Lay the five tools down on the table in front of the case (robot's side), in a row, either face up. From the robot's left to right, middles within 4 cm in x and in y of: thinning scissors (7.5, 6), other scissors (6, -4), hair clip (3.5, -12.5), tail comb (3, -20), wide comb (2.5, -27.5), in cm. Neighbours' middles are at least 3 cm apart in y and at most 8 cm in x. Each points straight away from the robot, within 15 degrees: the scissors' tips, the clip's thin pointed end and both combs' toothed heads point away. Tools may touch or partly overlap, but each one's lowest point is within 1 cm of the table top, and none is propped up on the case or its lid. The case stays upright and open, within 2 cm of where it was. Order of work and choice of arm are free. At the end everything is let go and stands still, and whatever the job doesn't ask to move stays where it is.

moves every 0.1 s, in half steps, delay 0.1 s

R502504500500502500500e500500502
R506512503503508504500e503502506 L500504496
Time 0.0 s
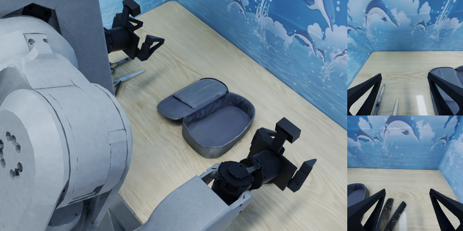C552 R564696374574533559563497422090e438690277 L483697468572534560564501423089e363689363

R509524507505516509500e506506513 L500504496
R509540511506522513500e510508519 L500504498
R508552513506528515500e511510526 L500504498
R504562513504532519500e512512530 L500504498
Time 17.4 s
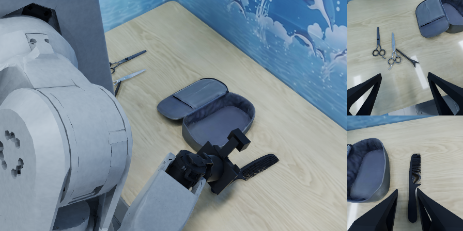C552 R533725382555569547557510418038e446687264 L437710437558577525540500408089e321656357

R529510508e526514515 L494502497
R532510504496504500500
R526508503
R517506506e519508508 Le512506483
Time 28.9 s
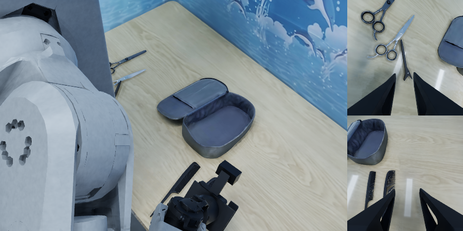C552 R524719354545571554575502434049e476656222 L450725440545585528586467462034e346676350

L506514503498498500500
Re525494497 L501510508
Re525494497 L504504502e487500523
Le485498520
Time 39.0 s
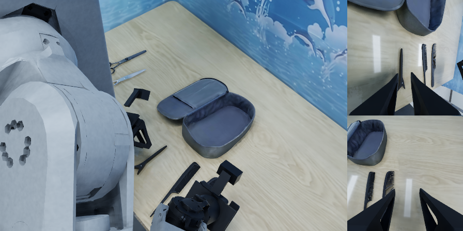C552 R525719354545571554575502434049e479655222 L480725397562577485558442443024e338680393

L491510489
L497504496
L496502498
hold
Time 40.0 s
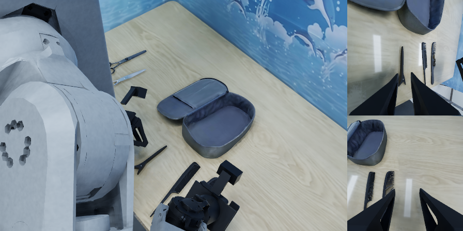C552 R525719354545571554575502434049e479655222 L478725396561577484558442443024e337678393

L503504557519500496500e500500496
L500506583527500495500e501500494
L496508598535502496500e499500492
L487510607538504499500e499500490
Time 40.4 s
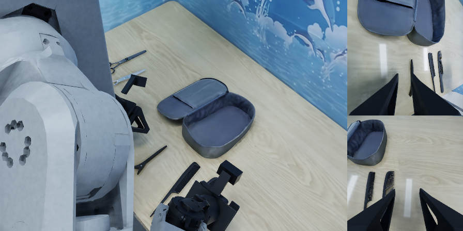C552 R525719354545571554575502434049e479655222 L478725409564577497556451434024e337679393

L480510614538504503500e499500488
L469510619539504507500e499500488
L461510616539506511500e499500488
L453510607536506515500e498498488
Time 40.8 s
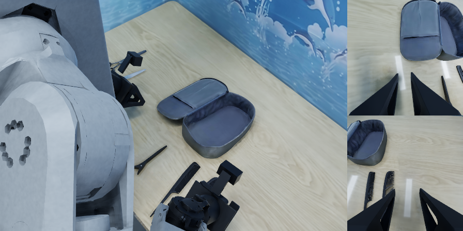C552 R525719354545571554575502434049e479655222 L472727437561576520554478419024e337679390

L448510598530504516500e498498488
L447508584526502515500e498498488
L453508569522502515500e499498490
L464506548514502514500e499500492
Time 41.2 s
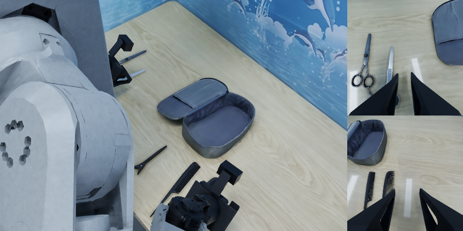C552 R525719354545571554575502434049e479655222 L463727455554577534554500416024e336678389

L478504528507500509500e500500496
L493502509e500500498
hold
hold
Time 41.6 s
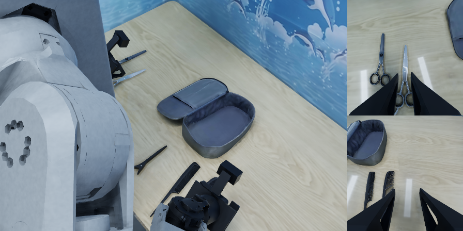C552 R525719354545571554575502434049e479655222 L459728460550578538553507416024e336678388

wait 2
L502514502500502498516
L502526502500502498516
L502528502500502500509
L505520505e497498528
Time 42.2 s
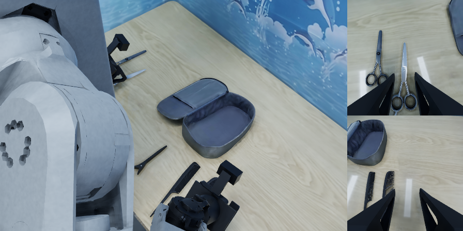C552 R525719354545571554575502434049e479655222 L459732460550578537553506415039e336678389

L507514507e496496532
L507510509
L508508513
L511508509
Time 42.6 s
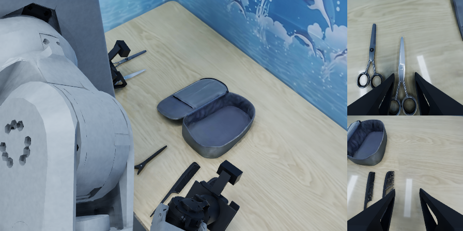C552 R525719354545571554575502434049e479655222 L459736460550579536552507415039e335678392

L509510509e501500524
L505508505e497496528
L502508502
L500500500
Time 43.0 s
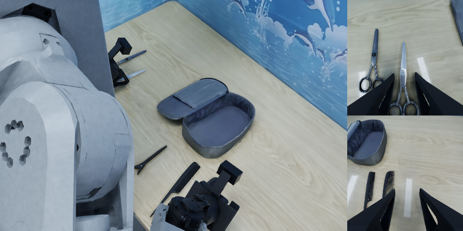C552 R525719354545571554575502434049e479655222 L460735461551577538552507415039e336678393

L500500500
hold
L504498502
hold
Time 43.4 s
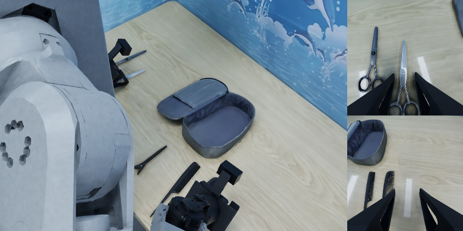C552 R525719354545571554575502434049e479655222 L460736461551578537552507415039e336678392

L502502502500500498492
L500504502500500498492
L500502502500500500485
L500502502502500500485
L500500502502500500485
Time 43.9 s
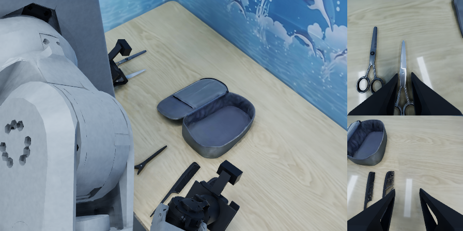C552 R525719354545571554575502434049e479655222 L460736461551577538553507415018e336678392

L500500498500500500489
L502500498500500500493
L502500500500500500493
L500466498500500500493
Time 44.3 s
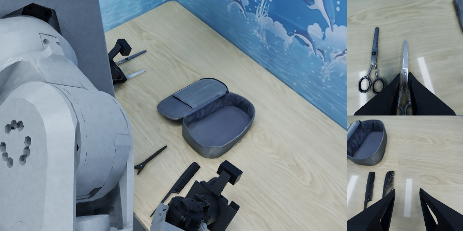C552 R525719354545571554575502434049e479655222 L460736461551577538553507415018e336678393

L500432498
L504442500e488490519
L501476506e490492519
L496502501
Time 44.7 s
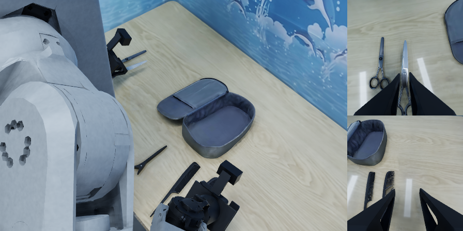C552 R525719354545571554575502434049e479655222 L460728462551577538552507415018e335677394

hold
hold
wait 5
L505494472494494497490
L511490443486490496490
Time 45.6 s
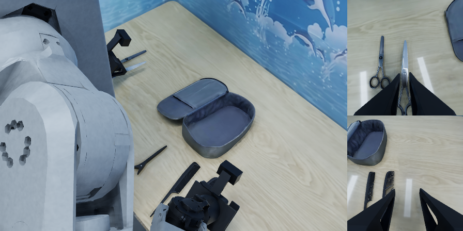C552 R525719354545571554575502434049e479655222 L460728461551577538553507415018e335677394

L515490425483490494490
L516494423479486489490e507502446
L511496429475482489490e505500444
L505498456483490492490
